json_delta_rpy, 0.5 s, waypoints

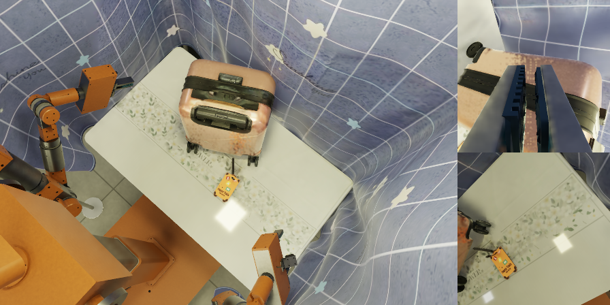R 391 -380 398, 58 3 -81, -50 -77 -39, 88. L 465 326 386, 83 -17 -53, 52 -13 85, 5. Camera 269 -284 1439, 21 19 -96, 67 -75 0

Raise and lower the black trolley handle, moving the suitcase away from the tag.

{"left": {"position": {"x": 63.2, "y": -47.2, "z": 92.8}, "rotation": {"roll": 1.2, "pitch": 6.6, "yaw": -8.4}, "grip": 0.00}}
